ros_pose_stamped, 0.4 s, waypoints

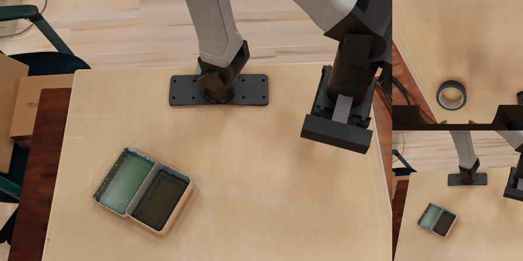R 70 217 88, 3 3 -100, -31 -95 -4, 32. Camera 446 43 745, -43 -10 -90, -5 99 -9
pose: {position: {x: 0.0702, y: 0.2173, z: 0.0877}, orientation: {x: -0.987, y: 0.157, z: -0.015, w: 0.016}}
gripper: {position: 0.0320}

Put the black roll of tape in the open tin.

pose: {position: {x: 0.0622, y: 0.2088, z: 0.0755}, orientation: {x: -0.988, y: 0.157, z: -0.001, w: -0.009}}
gripper: {position: 0.0319}
